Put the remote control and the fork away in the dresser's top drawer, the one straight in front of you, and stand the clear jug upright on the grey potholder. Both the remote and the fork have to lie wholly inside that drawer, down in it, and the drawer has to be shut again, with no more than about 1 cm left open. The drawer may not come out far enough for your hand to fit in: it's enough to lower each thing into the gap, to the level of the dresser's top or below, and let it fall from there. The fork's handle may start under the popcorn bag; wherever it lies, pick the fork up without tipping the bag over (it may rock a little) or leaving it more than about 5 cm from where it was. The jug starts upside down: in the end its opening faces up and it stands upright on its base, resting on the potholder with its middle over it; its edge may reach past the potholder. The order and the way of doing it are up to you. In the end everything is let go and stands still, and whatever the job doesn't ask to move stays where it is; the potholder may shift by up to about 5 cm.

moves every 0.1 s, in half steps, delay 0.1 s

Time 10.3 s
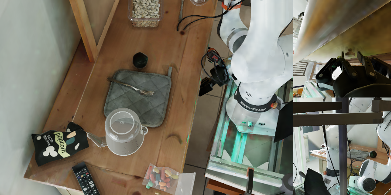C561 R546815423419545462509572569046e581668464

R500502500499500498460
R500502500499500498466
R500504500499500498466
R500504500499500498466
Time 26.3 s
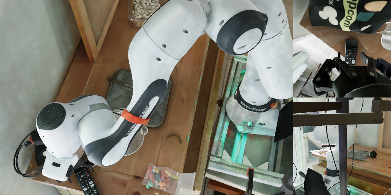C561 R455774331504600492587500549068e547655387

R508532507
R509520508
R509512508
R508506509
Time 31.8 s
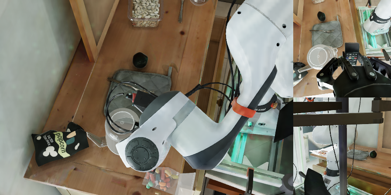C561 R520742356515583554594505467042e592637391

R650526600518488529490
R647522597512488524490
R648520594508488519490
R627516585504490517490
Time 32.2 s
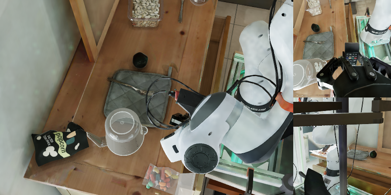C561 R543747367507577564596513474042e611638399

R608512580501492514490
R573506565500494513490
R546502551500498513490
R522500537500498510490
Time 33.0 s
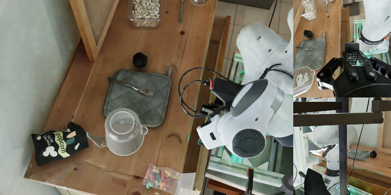C561 R560749377501576565596517479042e630644414

R503498516
R504498515
R502498512
R501498507
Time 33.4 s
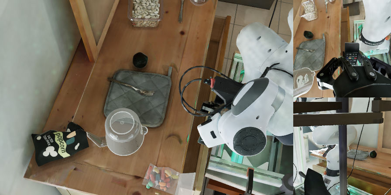C561 R561750379500576565596518479042e631645415

hold
hold
hold
hold
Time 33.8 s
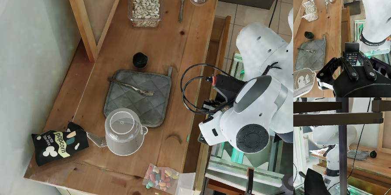C561 R561749380499577564596519479042e633646417

hold
R497516497503500500490
R496532495503502503490
R492552493502502506490
R490570490502502509490
R487582490502504512490
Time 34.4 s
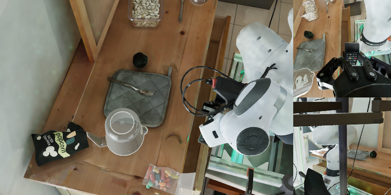C561 R561752380498576565596520480042e632645415

R482586491502504512490
R478588492502506512490
R477586493502504512490
R475582494503504510490
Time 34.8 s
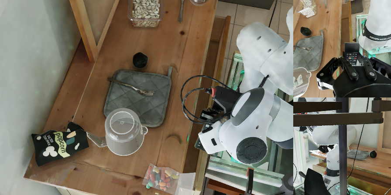C561 R560763379495575566595524480042e626642409

R478576495503504510490
R482558494501504507490
R484552493501504507490
R484544493499504506490
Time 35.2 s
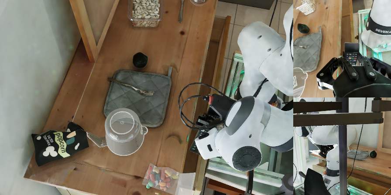C561 R558772379493574567594527480042e618639401

R484540493499502508490
R485538491498502507490
R488530492498502507490
R488528492498504504490
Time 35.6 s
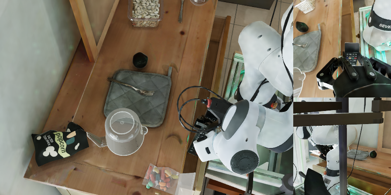C561 R557776379491573568594529481042e613638397

R488528492499504506490
R487530490498504507490
R487532487497502505490
R490526488
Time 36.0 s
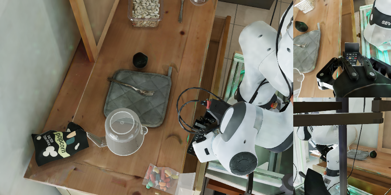C561 R556779380490573568593531481042e610637394

R491520489
R491514489498504504515
R490512488498504504515
R490512488498502504515
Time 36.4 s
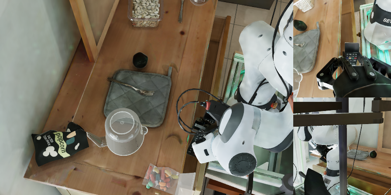C561 R556780380490573568593531481045e608637393

R494512489497502503509
R499510493
R500506497
hold
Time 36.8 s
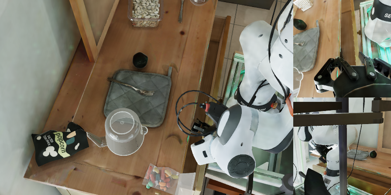C561 R555782378490573567593532479057e606637392

hold
hold
hold
hold
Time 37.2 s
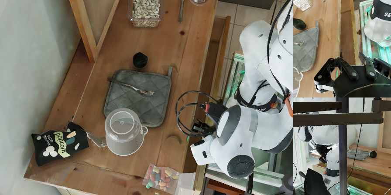C561 R555782378490573567593532479057e606637392

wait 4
R504480499
R512462498
R516436497498504501500
R522414498500506500500
R488422507490526503500
R454436516482546507500
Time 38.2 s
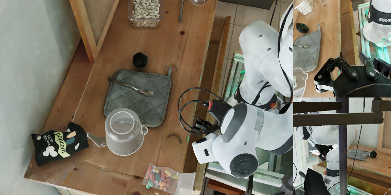C561 R555775377490573567591534476057e612638395

R424456533473566508500
R408468545469578507500
R399478550468584511500
R391484549464584516500
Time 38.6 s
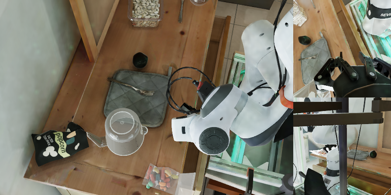C561 R543768382504581558576536445057e617638399

R386488550465584520467
R386490550465584520467
R385490554466584522470
R383490555465584523480
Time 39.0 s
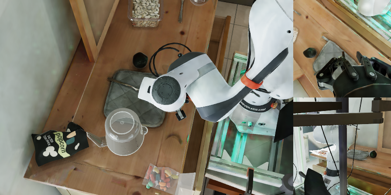C561 R525765392513591539541530414039e612638398

R378490559465584523490
R376490563463584524500
R379490564466580525500
R384490563468576523500
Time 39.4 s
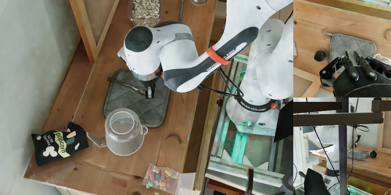C561 R507761403510598517498517401023e605637399

R404494549475562517500
R422498537480550513500
R447504520486534508500
R465506508488522504500
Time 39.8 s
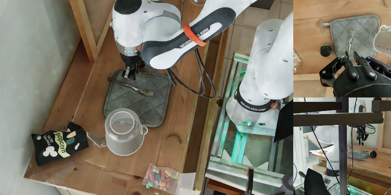C561 R494759413501600504467504406023e598636401

R482508499493512501500
R489506496494508499500
R492506493494506499500
R495506494494504499500
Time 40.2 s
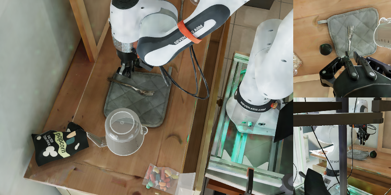C561 R491759414499600502461502408023e596636401

R495508494493504498500
R495508494495504497500
R496506495
R496506495
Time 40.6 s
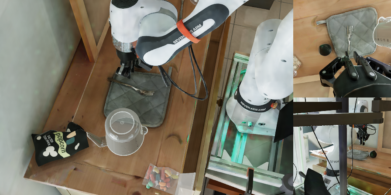C561 R491759414500600501460500409023e595636401

R499502496
R500500497
R502498496
R503498497
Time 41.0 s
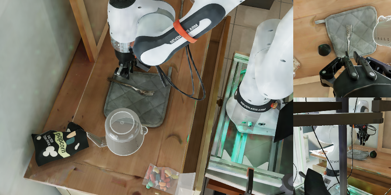C561 R490760413500600500459500409023e594636402

R506498498
R504498499
R506498501
R504498499
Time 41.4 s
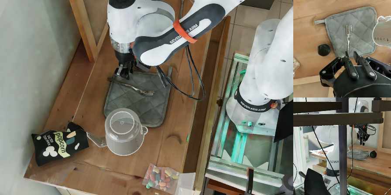C561 R490760413501600500459500409023e593636402

R503498500
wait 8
R505516496
R508532494
R510554490
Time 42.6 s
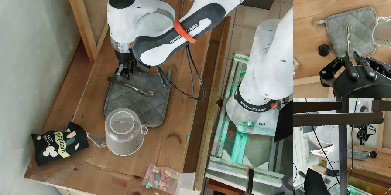C561 R490760413501600500459500409023e593636402

R510572490
R502580490
R499582493
R495570494
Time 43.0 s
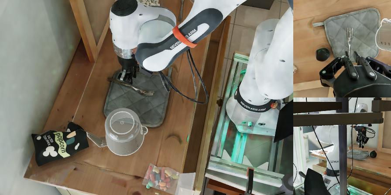C561 R492768412502600500460501408023e590637402

R492556496
R492546496
R492540496501500507500
R493532495501500507500
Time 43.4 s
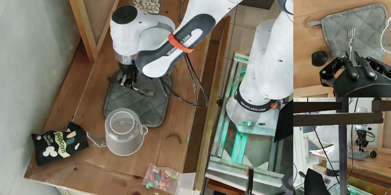C561 R492774412503600500460501408023e585637403

R496524495
R496518495
R496516495
R496514495
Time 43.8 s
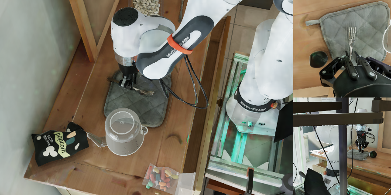C561 R492775412502600500460500408023e584637403

R496514495
R498514494
R497510497
R497506497
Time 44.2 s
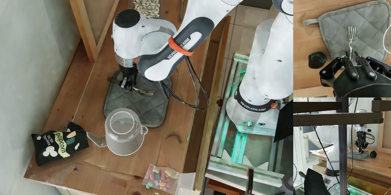C561 R492777412500600500460500408023e584637403

hold
hold
hold
hold
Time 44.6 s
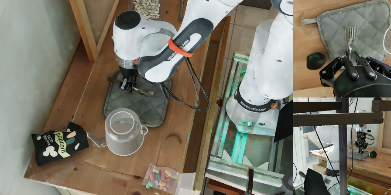C561 R492777411500600500460500408023e583637403

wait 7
R498498501500500500476
R498498501500500500476
R498498501500500500480
R500498500502500499490
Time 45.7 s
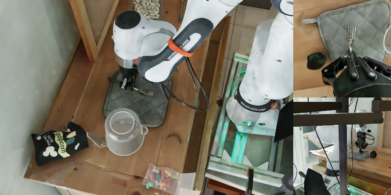C561 R492777411500600500460500408007e583637403

R500500500502500499495
R500500500502500499495
R501500502502500499495
hold
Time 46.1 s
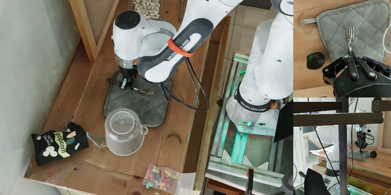C561 R491777411500600500460500409005e583637403

hold
hold
hold
hold
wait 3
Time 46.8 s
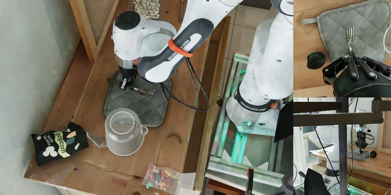C561 R491777411500600500460500408005e583637403

R503480500
R504460499
R510432502497502500495
R517408505496504501495
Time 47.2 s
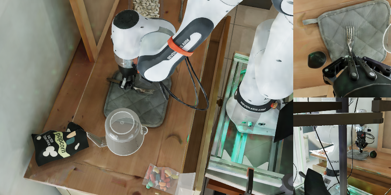C561 R491775411501600500460501408005e585637402

R542398530487516503495
R567400551478526505495
R599414575469540507495
R621428587465546510495
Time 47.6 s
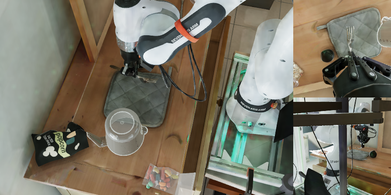C561 R496762418502600496451498413005e596636402

R642456584465550510495
R651476573465552510495
R658500553465554508495
R658518540463554504495
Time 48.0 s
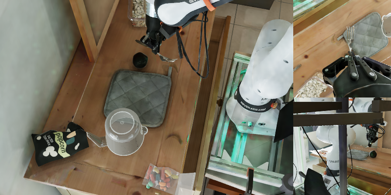C561 R516755435498598482428486432005e614638400

R657530526461556503495
R653534521460560501495
R651528522463562502495
R651518528467564501495
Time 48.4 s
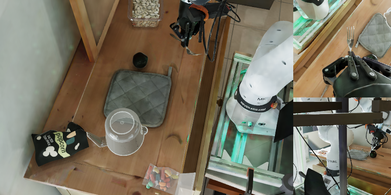C561 R541759444493594465410479463005e624641395

R647514530472568497495
R643512531473572496495
R609532518472564497495
R579550506472556500495
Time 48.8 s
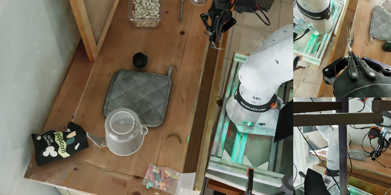C561 R566761451482588456402480500005e626642388

R538566500477536500495
R512578498484520500495
R488584504490510500495
R476588509497504503495
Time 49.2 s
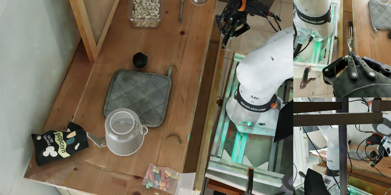C561 R575768452473583452404482522005e623641392

R475588510
R478590510
R480580511
R486572511
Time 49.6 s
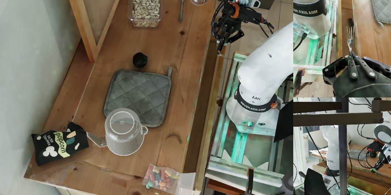C561 R572779453473583451404483524005e614638404

R492552512
R494534512
R494520512
R492512512504500505495
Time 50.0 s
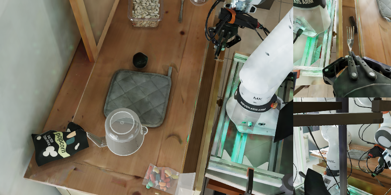C561 R572785453474582449404484523005e607637413

R490508510505500506495
R491508508505500506495
R494508505
R497506503
